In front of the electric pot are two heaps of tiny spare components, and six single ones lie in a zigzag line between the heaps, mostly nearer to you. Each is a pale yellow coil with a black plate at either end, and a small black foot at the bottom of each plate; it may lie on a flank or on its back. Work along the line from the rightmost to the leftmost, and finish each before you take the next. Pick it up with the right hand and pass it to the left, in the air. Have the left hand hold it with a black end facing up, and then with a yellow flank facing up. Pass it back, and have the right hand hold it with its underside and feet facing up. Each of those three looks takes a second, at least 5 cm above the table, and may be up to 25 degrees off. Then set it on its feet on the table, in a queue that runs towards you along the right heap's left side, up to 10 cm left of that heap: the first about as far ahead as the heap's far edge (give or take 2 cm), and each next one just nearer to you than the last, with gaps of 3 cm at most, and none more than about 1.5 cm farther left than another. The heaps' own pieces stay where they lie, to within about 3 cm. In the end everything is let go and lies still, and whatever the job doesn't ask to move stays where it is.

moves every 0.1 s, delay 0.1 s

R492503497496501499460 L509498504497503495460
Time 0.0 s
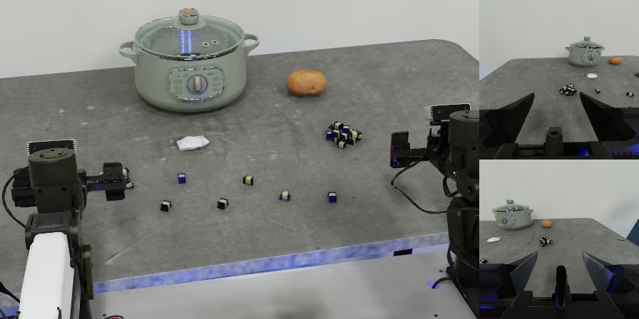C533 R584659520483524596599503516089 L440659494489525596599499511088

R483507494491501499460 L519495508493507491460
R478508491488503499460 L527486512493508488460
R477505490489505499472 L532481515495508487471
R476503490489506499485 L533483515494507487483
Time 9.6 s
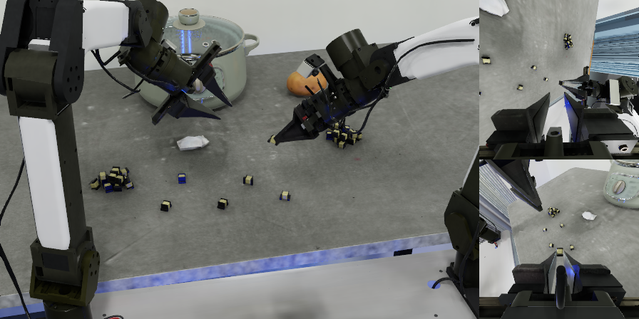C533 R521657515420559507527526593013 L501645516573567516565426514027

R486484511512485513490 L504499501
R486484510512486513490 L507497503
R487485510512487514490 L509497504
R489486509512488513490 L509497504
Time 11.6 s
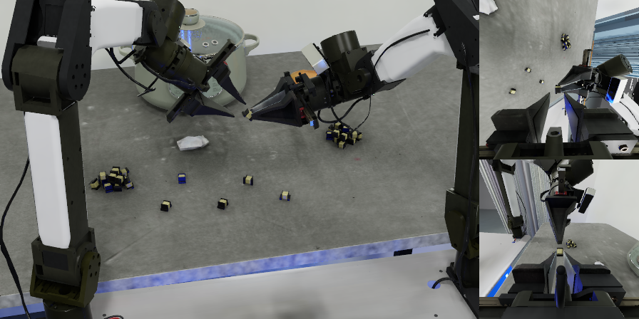C533 R511648519405522479479499598013 L507645518573567516565426514027

hold
hold
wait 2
L503502501
L506504502
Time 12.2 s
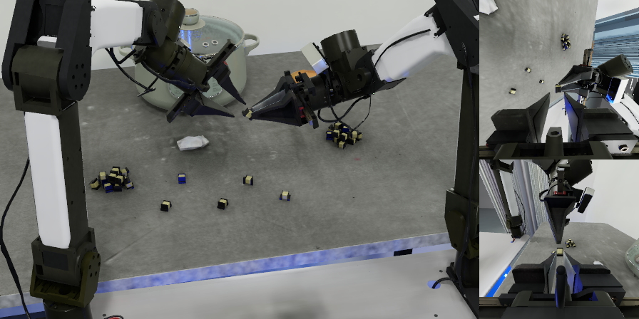C533 R511648520405522480479498598013 L507645519573567516565426514027

L507504502
L506503502
L505504502
L505504502
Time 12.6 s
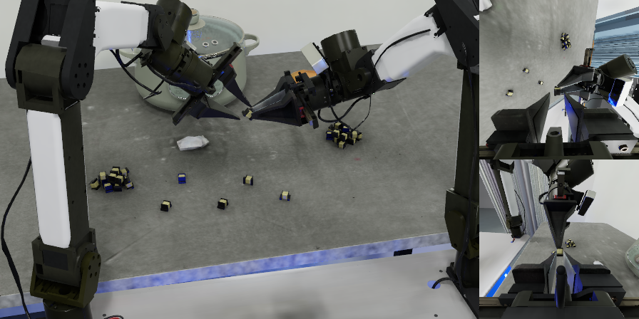C533 R511648520405522480479499598013 L509647519573567516565426514027

L503502501500500500474
L501500501500500500473
L500499501500500500487
L500500500500500500489
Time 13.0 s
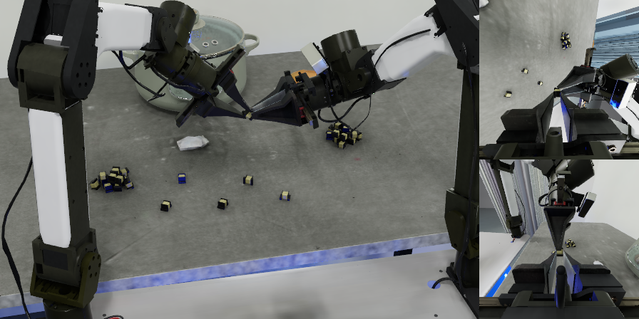C533 R511648520405522480479499598012 L510647519573567516565426514012

L500500500500500500489
L499500501500500500489
L500499500
L500499500
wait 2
R499500500500500500516
R499500500500500500516
R500500500500500500512
hold
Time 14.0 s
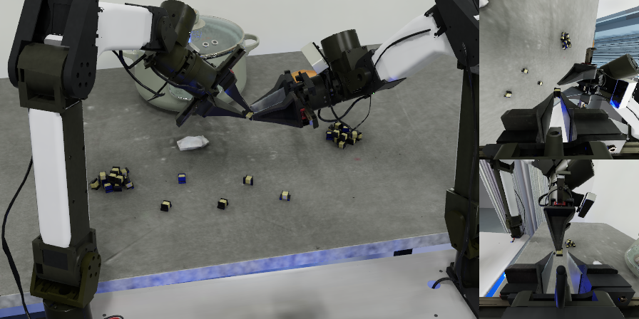C533 R511648520405522480479498598027 L510647519573567516565426514012

hold
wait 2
R504500501
R508499502
R515496503 L498502499499500506490
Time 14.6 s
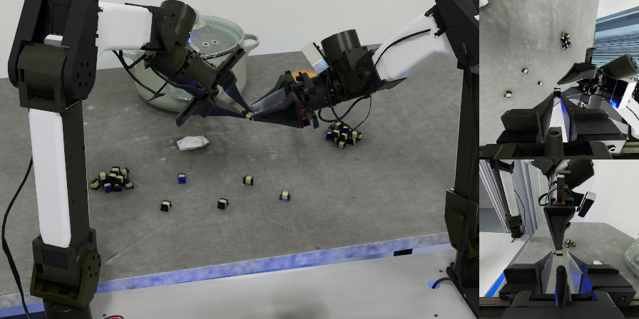C533 R512648520405523481480499598027 L510647519573567516565426514012

R520494503 L496504499497500513490
R516495501507499504500 L493508498496499518490
R509498499515499506500 L491511496495499519490
R506498499520500507500 L490510496495499519490
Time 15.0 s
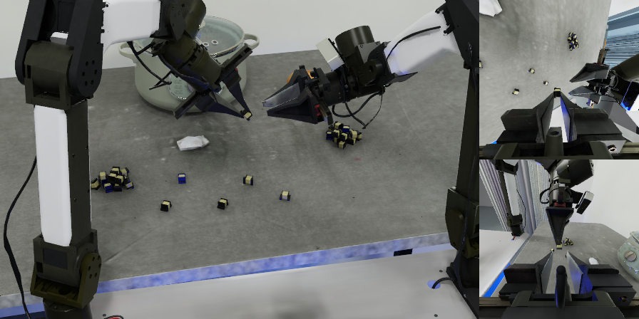C533 R518647521404521482480490597027 L509649519559579513578439517012

R507497501522501508500 L490509497496499519490
R508498501523502507500 L491508497496500519490
R508498501523502506500 L491508497495500519490
R507499500522503506500 L491508497495499519490
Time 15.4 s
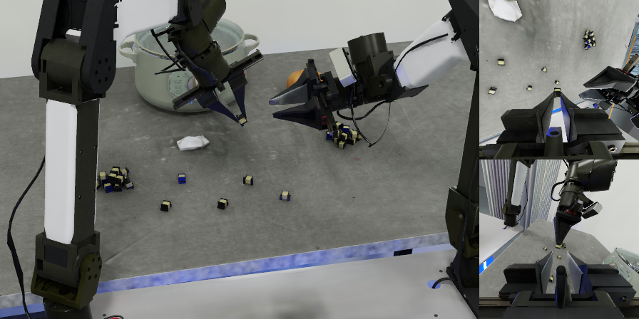C533 R520646521402517489483462591027 L507650519540591509589459519012

R506500499522503505500 L491507496495499520490
R505500498523503505500 L493505496496499513490
R505500498523504505500 L494504497498498506490
R504500498522504504500 L495502499499498502490
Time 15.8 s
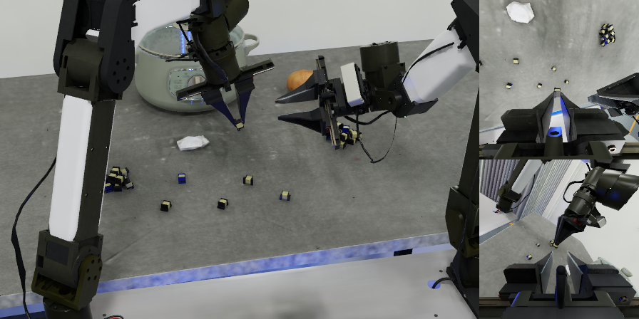C533 R523646519401512498490435575027 L506652518525597505595474519012

R504499498522504504500 L496501500
R503500497523504503500 L497501500
R503501497523505503500 L497501500
R503501498522505502500 L498501500
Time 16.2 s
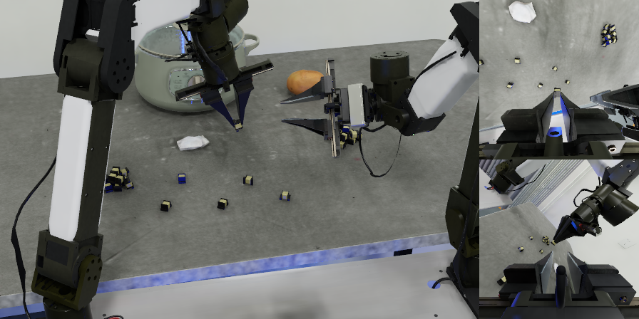C533 R524647519401508506497416554027 L505652518525597505595475519012

R503500498522505502500
R503500498522505501500
R503500498522506501500
R503501499522506500500
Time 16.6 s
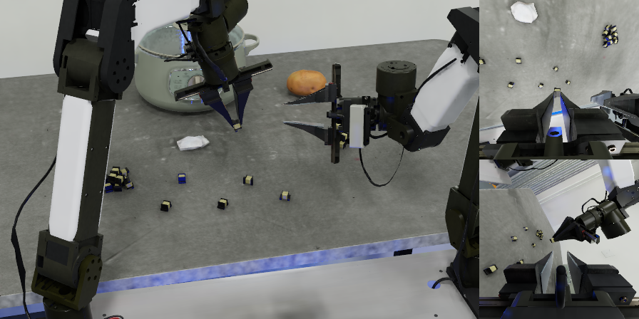C533 R525647518401504514500404528027 L505652518524597505595475520012

R503500499523506500500
R503500499522506500500
R503500499522506500500
R502500500514505500500
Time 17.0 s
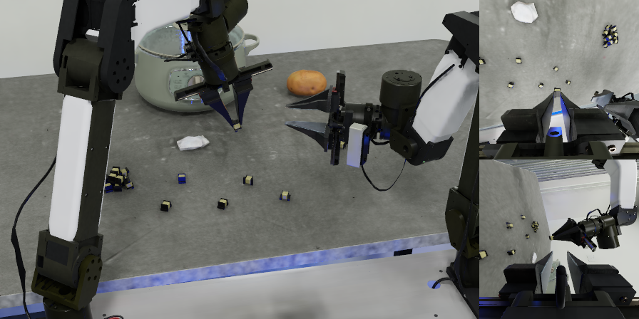C533 R526647517402500520501400504027 L505652518524597505595475520012

R501500500506503500500
hold
hold
R501502500
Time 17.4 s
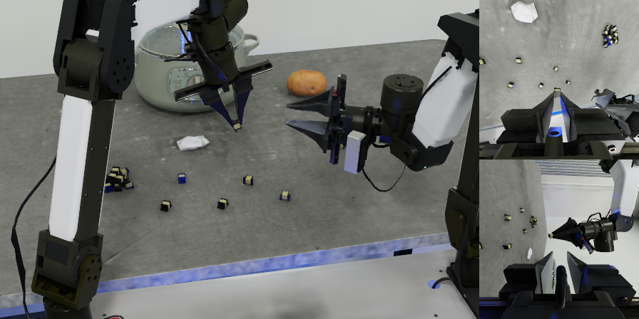C533 R526646517402499522501400498027 L505652518524597505595475520012

R501502500
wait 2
L499500500506523502490
L500500500512545504490
L500500500515559504490
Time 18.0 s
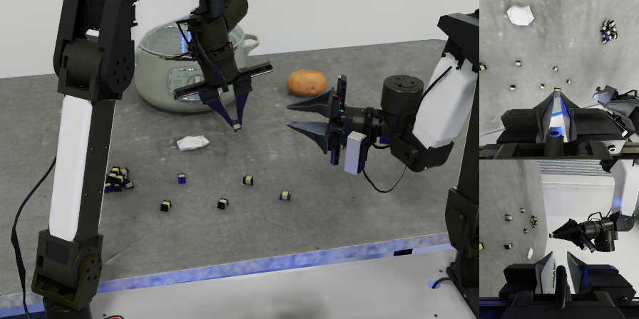C533 R526647517403499522501400499027 L505652518524597505597476496012

L500500500516563504490
L503499500515544496490
L504498500514525488490
L507493503514514482490
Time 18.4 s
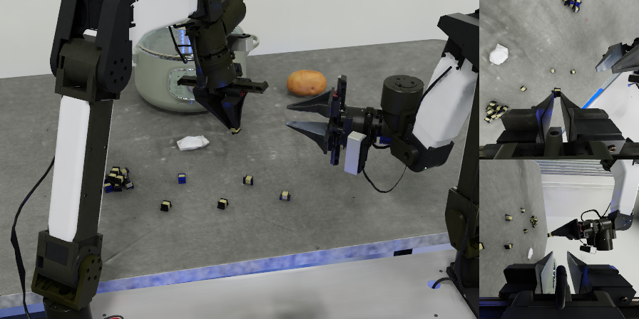C533 R526647517403499522501400499027 L504654517531595509577480440012

L510491505514511480490
L511491505514510480490
L510491504515510480490
L511489504516509480490
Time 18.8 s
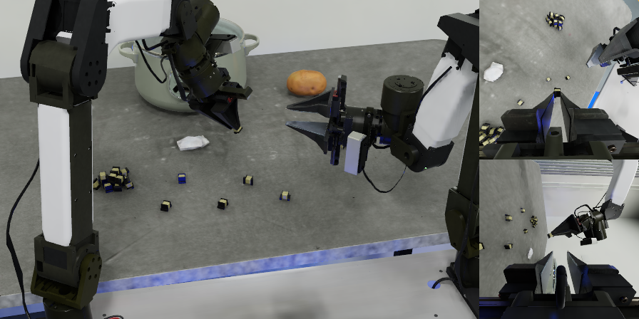C533 R526647517403499522501400499027 L505653518553583518566474429012

L510489505517509480490
L510488505517509480490
L509488504518508481490
L509487503518508481490
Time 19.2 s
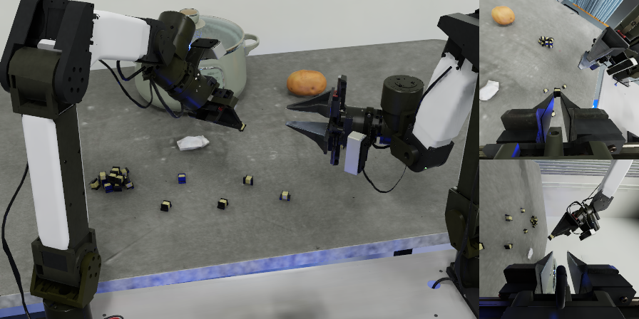C533 R526647517403499522501400499027 L507653518571565527554474420012

L509486503519507481490
L508486503519507481490
L507485503520506482490
L506484502520505482490
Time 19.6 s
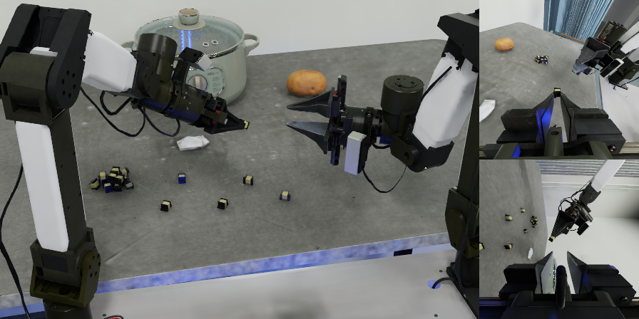C533 R526647517403499522501400499027 L508652519584543534545481413012

L506484502520505482490
L505485502520504482490
L504486500520503482490
L504485499520503483490
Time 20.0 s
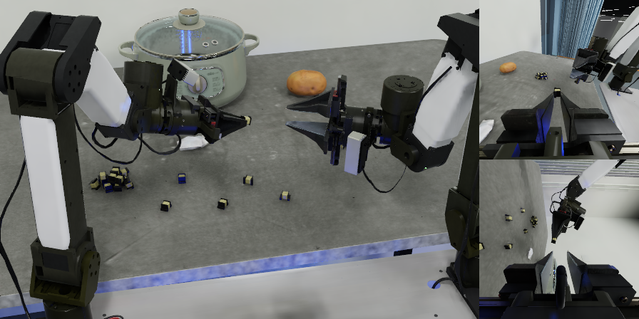C533 R526647517403499522501400499027 L509651520590520538541490409012

L503485499521502483490
L502486498514502489490
L501487497508502495490
L501491497504502498490
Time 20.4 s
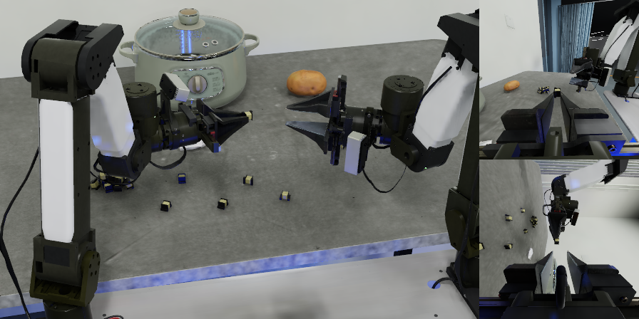C533 R526647517403499522501400499027 L510648520592501540540500408012

L501495497
L501496497
L501498497
L501499498
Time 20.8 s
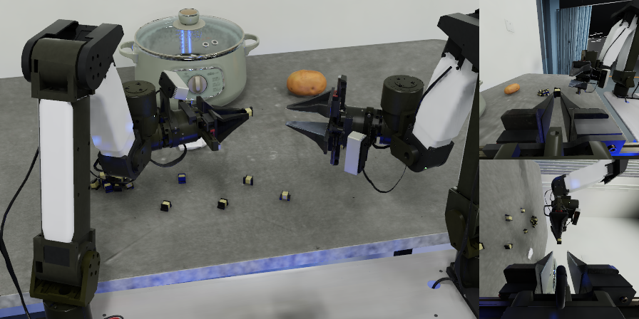C533 R526647517403499522501400499027 L510647520592500539539501408012

hold
R494500501
R488500503
R490499503
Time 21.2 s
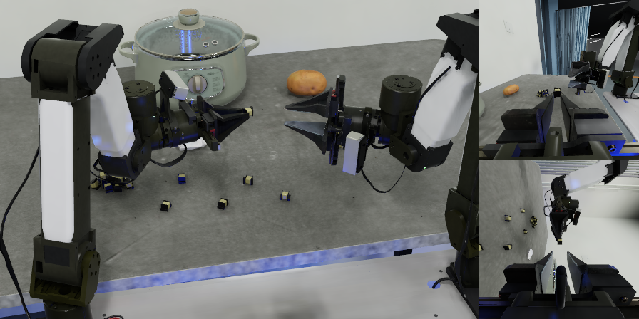C533 R524647517402499522501400499027 L510647520592500538538501408012

R492499503
R491499503
R491499503
R492500503
